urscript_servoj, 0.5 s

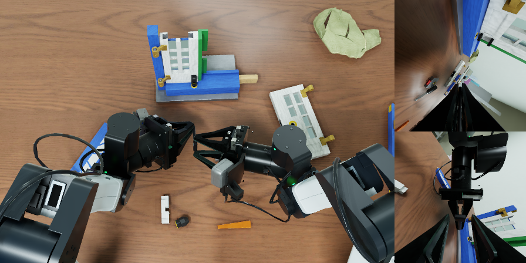R joints 27 111 27 72 -48 -66, 286 31 121, 25 96 -14, 56 -3 83, 37. L joints -17 101 26 47 33 -100, 341 56 84, 56 -73 -40, 56 -2 83, 5. Camera 34 36 901, 34 0 -94, 0 -100 0
servoj([0.4703, 1.9303, 0.4688, 1.2522, -0.8456, -1.1464]) # right
rq_move(151) # right
servoj([-0.3054, 1.7611, 0.4543, 0.8166, 0.5757, -1.7455]) # left
rq_move(242) # left

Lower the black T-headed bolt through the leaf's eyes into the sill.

servoj([0.4729, 1.9315, 0.4689, 1.2522, -0.8398, -1.1448]) # right
rq_move(255) # right
rq_move(255) # left
